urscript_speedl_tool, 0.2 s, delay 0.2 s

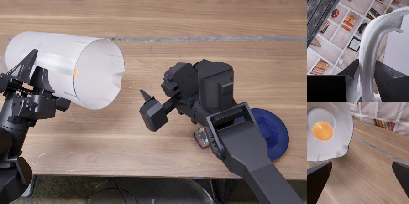R 15 554 313, -60 43 68, 75 1 66, 86. L -227 466 320, 29 -31 90, 52 85 13, 15. Camera 794, 0 90 43, 100 0 0

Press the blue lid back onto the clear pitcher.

speedl(in_tool([-0.188, 0.195, -0.103, -0.63, 0.05, 0.30]), a=5) # right
rq_move(0) # right
speedl(in_tool([0.000, 0.000, 0.000, 0.00, 0.00, 0.00]), a=5) # left
rq_move(255) # left
